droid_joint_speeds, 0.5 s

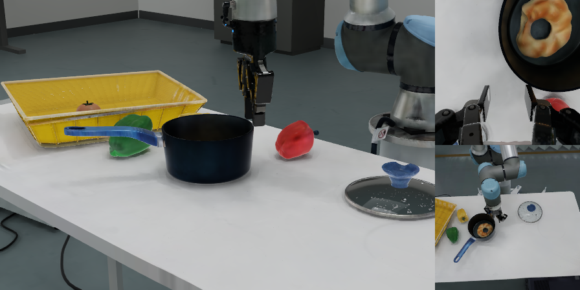R joints 132 -102 -106 -62 90 43, 485 260 124, 0 1 -100, -2 -100 -1, 44. Camera 835 1411 479, -23 -92 -32, -97 24 -1

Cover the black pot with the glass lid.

[0.79, 0.11, -0.34, 0.22, 0.00, 0.22, 0.50]
